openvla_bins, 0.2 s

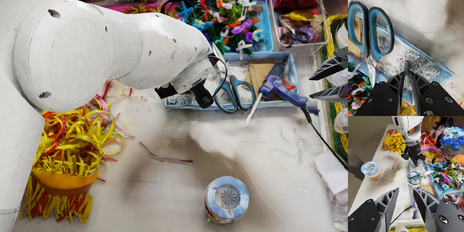R 268 -54 668, -67 25 70, 5 -92 38, 32. L 39 -79 866, 11 10 99, -83 56 4, 9. Camera 812, 0 -37 -93

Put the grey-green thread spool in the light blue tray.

128 128 128 128 128 128 104 128 129 128 129 127 129 85
